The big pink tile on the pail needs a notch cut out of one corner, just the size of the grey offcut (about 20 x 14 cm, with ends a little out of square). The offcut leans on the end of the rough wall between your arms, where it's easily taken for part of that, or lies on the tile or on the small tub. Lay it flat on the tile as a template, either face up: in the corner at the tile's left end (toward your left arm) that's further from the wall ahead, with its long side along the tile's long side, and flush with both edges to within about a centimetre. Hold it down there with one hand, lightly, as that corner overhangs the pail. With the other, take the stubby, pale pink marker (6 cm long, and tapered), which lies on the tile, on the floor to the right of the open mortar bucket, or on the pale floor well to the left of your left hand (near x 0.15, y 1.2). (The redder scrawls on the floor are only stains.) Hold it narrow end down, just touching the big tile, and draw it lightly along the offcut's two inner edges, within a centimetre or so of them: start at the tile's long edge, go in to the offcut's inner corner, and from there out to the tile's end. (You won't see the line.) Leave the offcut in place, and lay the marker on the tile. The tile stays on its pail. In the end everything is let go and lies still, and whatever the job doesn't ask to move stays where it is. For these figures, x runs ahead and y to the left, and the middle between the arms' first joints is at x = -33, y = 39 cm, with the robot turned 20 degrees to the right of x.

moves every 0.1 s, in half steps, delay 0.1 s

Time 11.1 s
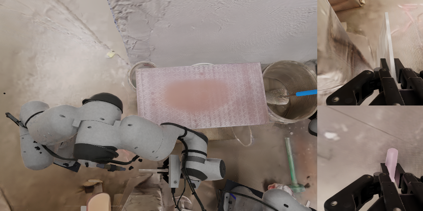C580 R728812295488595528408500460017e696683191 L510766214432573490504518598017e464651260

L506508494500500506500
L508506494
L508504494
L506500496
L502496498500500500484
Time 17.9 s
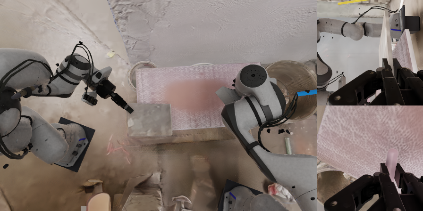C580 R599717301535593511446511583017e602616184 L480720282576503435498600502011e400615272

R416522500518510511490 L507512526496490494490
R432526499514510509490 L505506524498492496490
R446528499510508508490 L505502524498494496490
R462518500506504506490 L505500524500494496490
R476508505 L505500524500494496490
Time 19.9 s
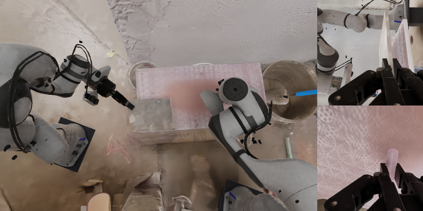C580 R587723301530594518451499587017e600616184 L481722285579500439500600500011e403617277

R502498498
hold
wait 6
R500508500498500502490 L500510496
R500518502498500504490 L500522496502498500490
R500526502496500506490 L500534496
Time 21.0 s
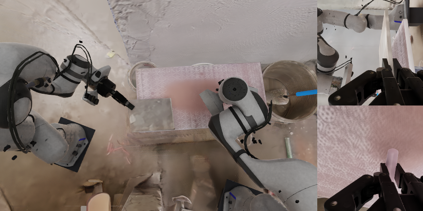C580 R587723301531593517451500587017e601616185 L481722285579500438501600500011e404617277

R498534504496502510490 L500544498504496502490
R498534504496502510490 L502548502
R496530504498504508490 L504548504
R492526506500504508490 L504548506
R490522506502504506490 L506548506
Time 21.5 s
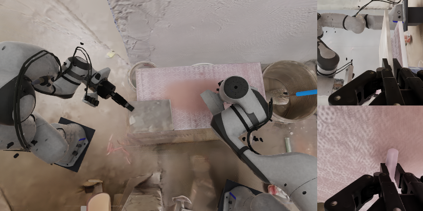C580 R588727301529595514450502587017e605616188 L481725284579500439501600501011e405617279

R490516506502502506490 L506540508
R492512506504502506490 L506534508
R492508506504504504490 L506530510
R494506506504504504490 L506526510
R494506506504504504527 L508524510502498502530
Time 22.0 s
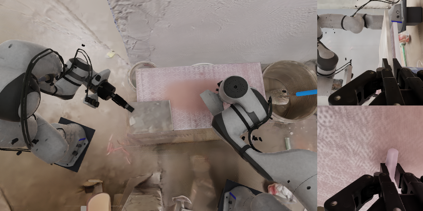C580 R587728301529595514450502587017e607616190 L480727284580500439501600501011e407618281

R494506506504502504527 L508524510502498502530
R494504506504502504527 L506524510502500502528
R496504504502502502518 L502520506502500504518
R498504502502500502509 L500516502500500504509
R500504500 L498512500
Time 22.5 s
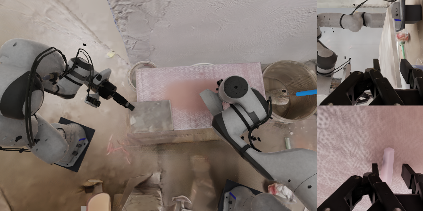C580 R587729302527595515451500587044e608616191 L481729285580500440501600502040e409619282

L498510498
R502504496 L498506500
R502502496 L498504500
hold
hold
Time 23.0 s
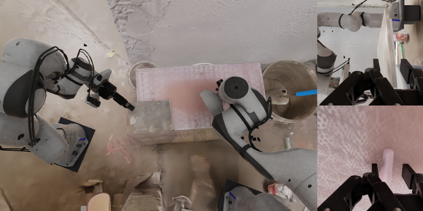C580 R586729302527595515451500587044e608616191 L481730285580501440500600501040e410619283

hold
hold
L481498511
L465498524
R500498498496500508500 L448498538
R500498498489500516500 L434496545
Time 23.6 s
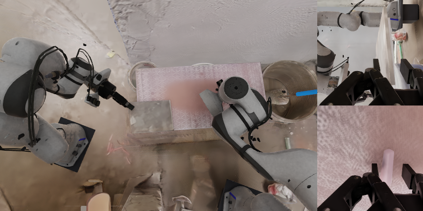C580 R586729301526595515451500587044e608616191 L479731287580502441499600502040e409620284

R498498498483500529500 L433496529498508498484
R496496500476498541500 L440492509496516496484
R492494502472498551500 L453494476496526496488
R488492501467498555500 L462496452494534496500
R484496497465496556500 L475496443494530496476
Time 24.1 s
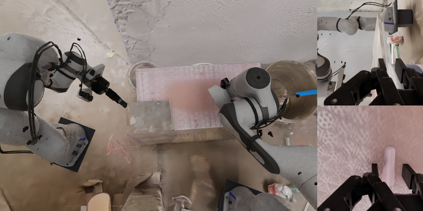C580 R587729301504600504453498588044e611617192 L471731288576504435498600504024e408620286

R480498495463496560500 L487494441494526496476
R478498495461496562500 L495494442494518496479
R476498495461496562500 L499492444496512498489
R474498495461496562500 L496490456496508498500
R474498495461496564500 L493490470
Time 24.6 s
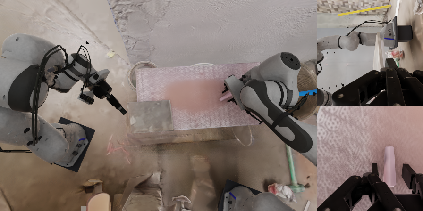C580 R586729300472595486453499588044e626620201 L471732280569503427499600503000e410621286

R476498495461494564500 L493490482
R478498495463494564500e620576584 L493490488
R478496497463496564500e612584581 L492490490
R480496495463496562500 L492488490
R480498497470494545500 L494488494
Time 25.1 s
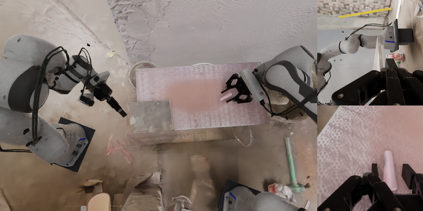C580 R585729300441575471453498588044e643628211 L471732278568502427499600502000e410620285

R482500497479494529500 L494488496
R482500497485494515500 L496490500
R482500493490494508500 L496494500
R484500491490494504500 L496496502
R488502489490494504500 L496500502
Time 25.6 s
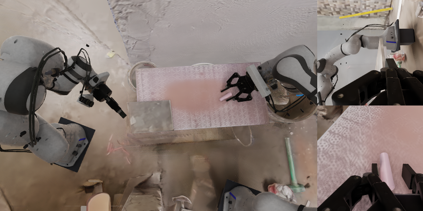C580 R583728300433566466453497588044e650634216 L471731277568502427500600503000e409620284

R494502492492496502500 L496500504
R500504496494498502500 L498500504
R504504498
R504502500
R504502500
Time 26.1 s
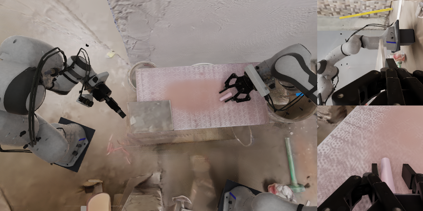C580 R582729300432563462451499587044e651636218 L470731278568502427500600503000e409620284

hold
hold
hold
hold
hold
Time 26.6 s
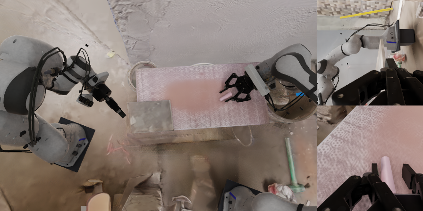C580 R583729300433564462451500587044e651636218 L470731278568502427500600502000e409620284

R500500498500500498460 L508500498
R500500498500500498460 L516500493
R500502498500500498460 L526500493
R500502496500500498469 L534500494
R500502496500500500478 L542500496
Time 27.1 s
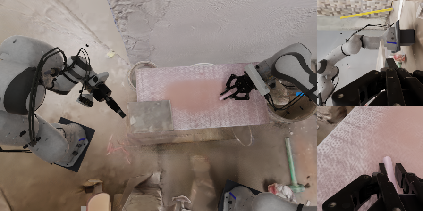C580 R583728300433564462451500587017e651636218 L471730277568501427500600502000e409620284

R500502496500500500484 L548500500
R500482496500500500484 L550502502
R500462496500500500484 L550504504
R502446498512494493490 L552506504
R506436502525488485490 L554508505
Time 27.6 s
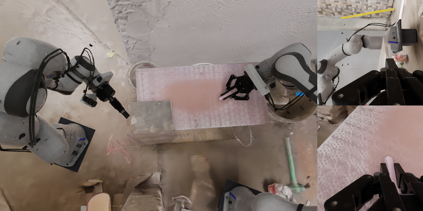C580 R582727299434565462450500587017e649634216 L476729277567501426501600501000e410620284

R510434502545476470490 L552510504
R516442501560466461490 L550514504
R520454497570456457490 L548514504
R524470493572452459490 L548516504
R529486489564454467490 L542516504
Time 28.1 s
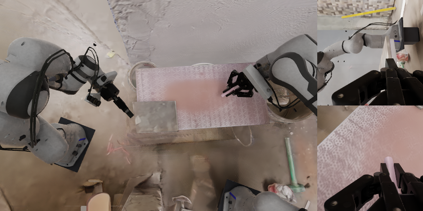C580 R581714301453584474432484572017e635624206 L480728278567500426501600501000e412620284

R533498490555458475490e307448395 L536516504
R532504492553458482490e297470398 L530518503
R532502498555456487490 L528518503
R532498501561450489490 L506514500
R528492503565446489490 L482508499
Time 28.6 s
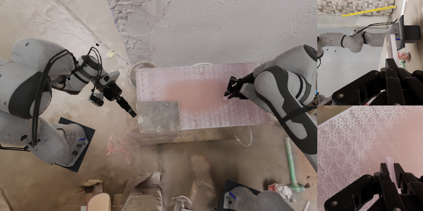C580 R583713298464593490414472543017e609617190 L483729278568500426501600501000e413620284

R520492503566442493490 L466486498
R516492501566440495490 L454466498
R514496503566440497490 L450444496504498502540
R514500503564440499490 L450424494506496504540
R512506505562440497490 L470412497515494517538
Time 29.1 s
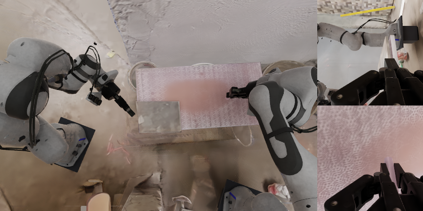C580 R584712298465593512406465498017e594618176 L480726279568501427499600501013e408619279

R510508504560440497490 L488412501527494529529
R508512508558440495490 L508420502540492544520
R506514508556440495490 L522428501550490554510
R506518510552444492490 L530444491557486559500
R503520512549450490490 L533462488563482561500
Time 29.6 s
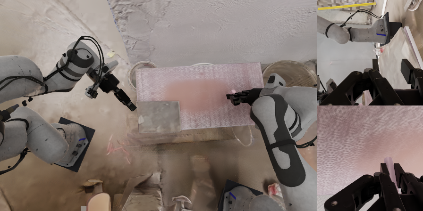C580 R584713298459587527416474453017e593618169 L485713283566532432473595519042e389615255

R503522514545456490490 L533482482569474557500
R501522514539460490490e530490507 L531498481574470554500
R503524514535466490490 L527510479576464548500
R503526516528470491490 L523518483578462544500
R503528516524476495490 L519524487576460538500
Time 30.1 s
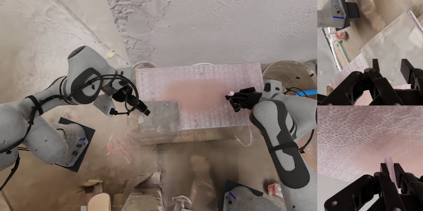C580 R584716298456583535429492430017e595617168 L497710278556576466439565546042e375623227

R503526514520482497490 L516526493577458534500
R503520514516488499490 L516528499575456530500
R503514512510494498490 L516528507575454528500
R503508512508496498490 L515526515571456523500e540600364
R503506512508498498490 L519520521569456519500
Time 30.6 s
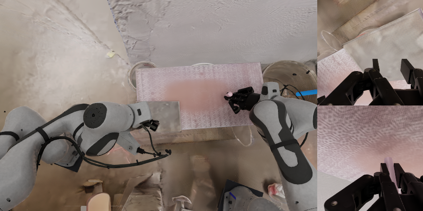C580 R584719299455581536435497424017e598616170 L504715270541590514418530549042e374635208

R505506512508498498490 L517518527565458515500
R505506512506500500490 L515514531561460513500
R504506508 L510514535555464513500
R502506506 L504514534549468512500
R502502504 L498512536539472512500
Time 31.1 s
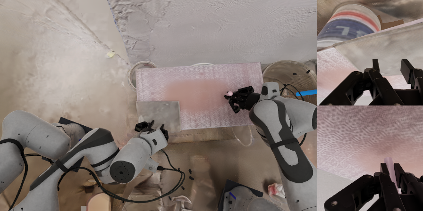C580 R584720300455580538435500424017e598616170 L509721268528582549408510537042e382650191

R500500502 L494512536533478512500
L492502536524484509500
L490496536518488507500
L488490533514490507500
L489490531510492506500
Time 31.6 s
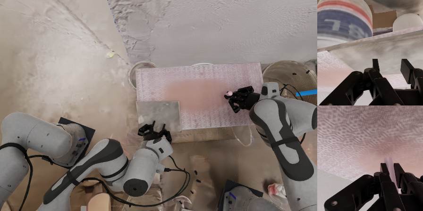C580 R584720300455580538435499424017e599616171 L509724269522578559405504532042e386659185

L489492529510492506500
L491492530510494504500
L493492526508494504500
L495494518506496502500
L498496508
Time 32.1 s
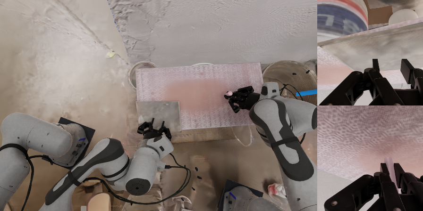C580 R584720300454580539435500424017e599616171 L508723273519576562404500529042e387661184

hold
hold
hold
hold
hold
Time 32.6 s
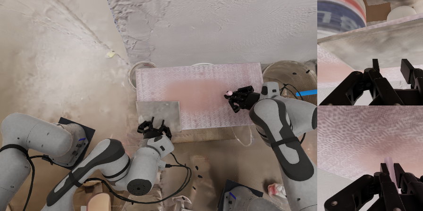C580 R584720300455580539435500424017e599616171 L508723273518575563404500528042e388661183

L498502498
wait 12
R500510498502500500490 L500504492490496502500
R500520500504500500490 L501504482482492501500
R500526500 L506504466464484504500
R500528500506498498490 L512504451450480504500
R500528502504496496490 L521504439440476505500
R498528504504496496490 L527504437436474505500
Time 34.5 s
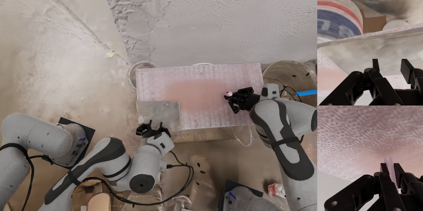C580 R585722300454579540433499425017e599616171 L506724268511585551402502519042e390655187

R498522506504496496490 L529504437434472505500
R498518506504496496490 L531502437432472505500
R498514506504496496490 L531502435434474505500
R496512506504496496490 L531502435434474505500
R496512506504496498526 L530516447448480504500
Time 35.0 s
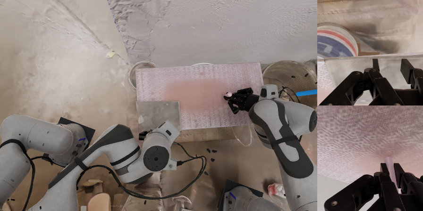C580 R585723300454579540433499425017e600616172 L507726258501599517400501500042e398642196

R496512506504496498526 L528528459460486500500
R498512504502496498525 L525536475476492499500
R498508502502498498517 L523540485486496499500
R498504502496498494508 L522532499494500498500
R498500502492500490500 L524522511
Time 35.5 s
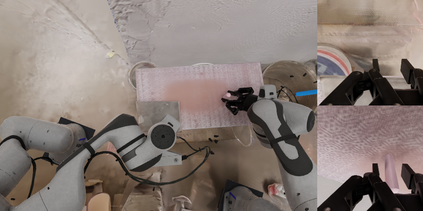C580 R584725300455579540435501424042e600616174 L507732253497600500400497494042e404635203

R498498504483500481500 L525512521500500494500
R500496506475502475500 L525506525500502492500
R502494508471504471500 L523504529500502492500
R504494510469506469500 L523502529500504492500
R504496506465506470500 L521502531500504492500
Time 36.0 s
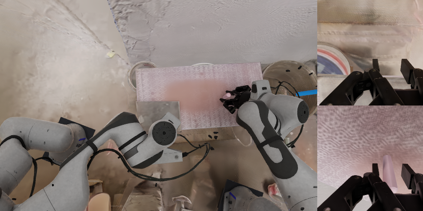C580 R583725300468590530437504423042e599616176 L507733256497600499400497492042e406634204

R506496504463506470500 L520502533502504494500
R510496504463508470500 L519502527502504494500
R514496505463508468500 L519502525502506494500
R514496505473508479500 L519500525502506494500
R516494503483508487500 L519500523502506494500
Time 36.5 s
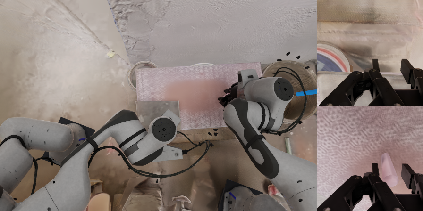C580 R581726301486598513438502422042e600616181 L507733257497600498400497492042e407634205

R520494501488508493500 L520498509504504494500
R522494497490508494500 L520494495504504494500
R522494495492508494460 L520474491504504494500
R520494495492508494460 L520454491504504494500
R518494495494508496461 L516444499512508493500
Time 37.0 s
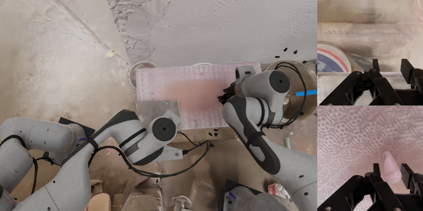C580 R582726301487599510437500423030e602616185 L509732257498600498400498493042e406634204

R512496497496506496471 L508440508522510495500
R508498498498502498480 L499450524538518496500
R504498498500500498482 L494462536552524494500
R500480498500500498482 L494470546562528493500
R500460498500500498482 L491474554568530491500
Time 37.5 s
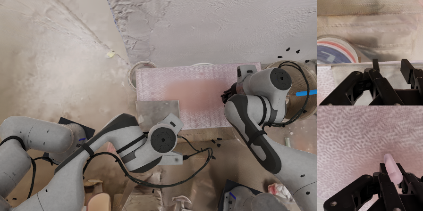C580 R583725301489599509435499424019e601616184 L510725259502599514400502503042e401638200

R484446491498490502490 L489478560572530491500
R469440485496480506490 L489480564574530491500
R430452465489460512490 L489480568572530491500
R398464449485446515490 L489476568572530491500
R379476434479436517490 L489482558558524493500
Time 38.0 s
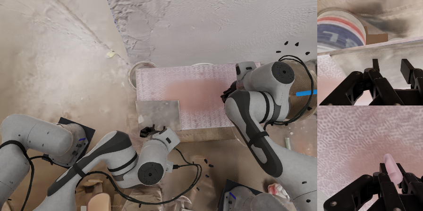C580 R577717297488599501445494416019e600616183 L509724267512587548402502521042e392650189

R369486426477430519490e539496528 L492488544546516494500
R370496414477428521490 L495488532530510495500
R376504406477428521490 L499486522520506497500
R393514401479434521490 L501486516514506497500
R401520401483440521490 L503486512510504498500
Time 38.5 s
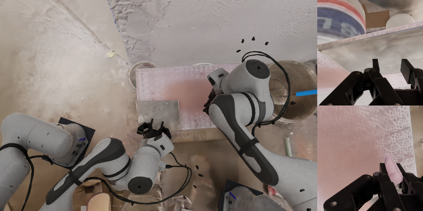C580 R555715280485597480483478404019e602616184 L507724272517578560404500527042e388659184

R412526412487450521490 L502488508508504498500
R420532422491460520490 L502490508508504498500
R435536443493470518490 L502490506508504498500
R444538461495476516490 L500494504506502498500
R459530480497484514490
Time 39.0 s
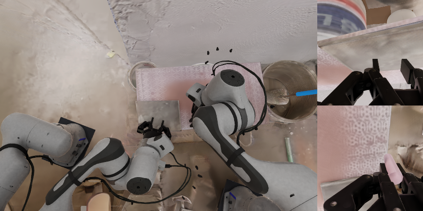C580 R542719266486594470507470405019e602616185 L508723273519576562404500528042e388661184

R472522495499490514490
R484518503501492512490
R488516505504494510490
R490514506504494508490
R490512506506494508490
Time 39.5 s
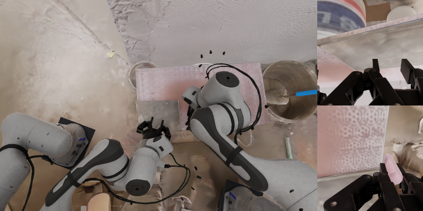C580 R540721265484593468510469405019e604616187 L508722273519575564404500529042e387662183

R492512504504496506490
R494508500
R496504498
R496500498
hold
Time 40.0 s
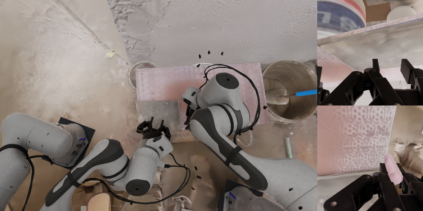C580 R539722265482593469513471405019e604616187 L508722273519575564404500529042e387662183

hold
hold
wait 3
R494502500500502500490 L500510498
R488510497500504502490 L500520498
R486514497 L498524498
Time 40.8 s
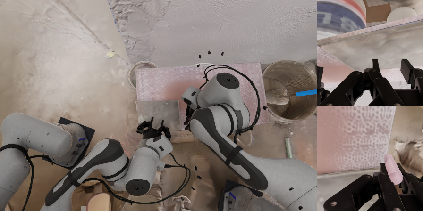C580 R538722265481593469512471405019e604616187 L508723272519575563404500529042e387662183

R484518495498506504490 L498528498
R482520495496506504490 L498528500
R478518495496506504490 L500530500
R480520495496506504490 L500524500
R482522495496506502490 L502520502
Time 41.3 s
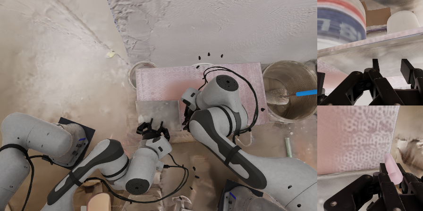C580 R537725265478593470512472405019e605616188 L507728272519575563404500529042e387663183

R486518495496506502490 L502514502
R488514495496504500490 L500516502
R488512495 L500518502
R488510495 L500516502
R488510495 L500516502
R488508495 L500516502
R488508495 L500516502
R488506495 L500516502
R488506495 L500516502
R488506495 L500514502
R488506495 L500514502
R488504495 L500514502
R488504495 L500514502
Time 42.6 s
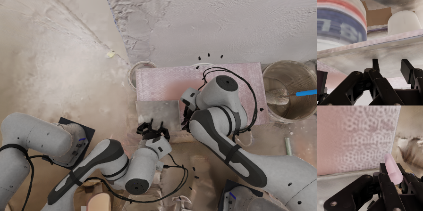C580 R536726265478593469511471405019e606616189 L507728272520575563404500530042e387663183

R488504495 L500514502
R488504495 L500514502
R488504495 L500514502
R490504496 L500514502
R490504496 L500514502
R490504496 L500514502
R490504496 L500514502
R490500496 L500514502
R490498496 L500514502
R488496495 L500514502
R488494495498504500490 L500514502
R486494495 L500514502
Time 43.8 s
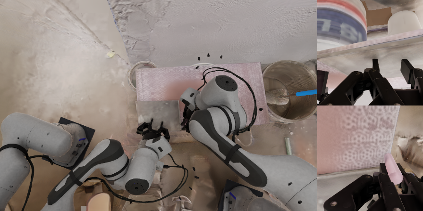C580 R535726265477592469511471405019e606616190 L507728272520575563404500530042e387663183

R486494495496506502490 L500514502
R486496495498506502490 L500514502
R486496495498506502490 L500514502
R488500497 L500514502
R492504498 L500514502
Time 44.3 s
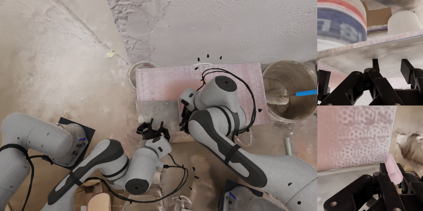C580 R534725264476592469510470405019e606616190 L507728272520575563404500530042e387663183

R494508498 L500514502
R494512498 L500514502
R496508498 L500514502
R496508498 L500514502
R496508498 L500514502
R496508498 L500514502
R496508498 L500514502
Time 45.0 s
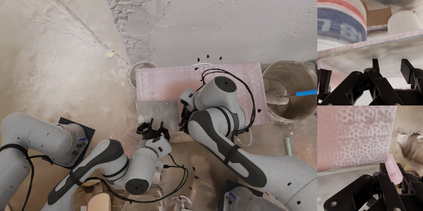C580 R533726264475592469509470405019e606616190 L507728272520575563404500530042e387663183

R496508498 L500514502
R496508498 L500516502
R496508498 L500516502
R496508498 L500516502
R496508498 L500516502
R498508504 L500516502
R500504510 L500516502
R499502518 L500516502
R501500526 L500516502
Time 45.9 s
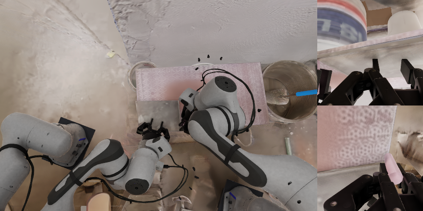C580 R533726264475592469508470405019e607617191 L507728272520575563404500530042e387663183

R502498536 L500516502
R504498542 L500516502
R502500546 L500516502
R502498546 L500516502
R500500548 L500516502
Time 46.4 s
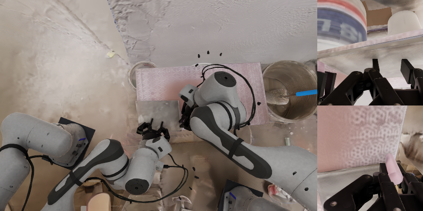C580 R534726269475592469509470405019e611618198 L507728272520575563404500530042e387663183

R500498548 L500516502
R500496548 L500516502
R500498548 L500514502
R500500546 L500514502
R500502546 L500514502
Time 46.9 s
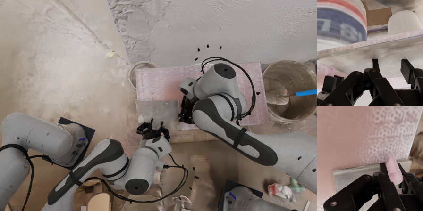C580 R533726276475592469509470405019e616621206 L507728272520575563404500530042e387663183

R502504546 L500512502
R504504548 L500512502
R506504548 L500514502
R506506550 L500512502
R508508550 L500512502
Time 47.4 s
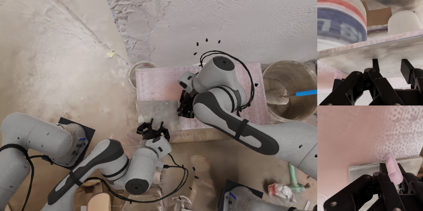C580 R532726282474591469509470405019e618624212 L507728272520575563404500530042e387663183

R508510550 L500512502
R510514551 L500512502
R510516553 L500510502
R512516553 L500510502
R511516555 L500510502
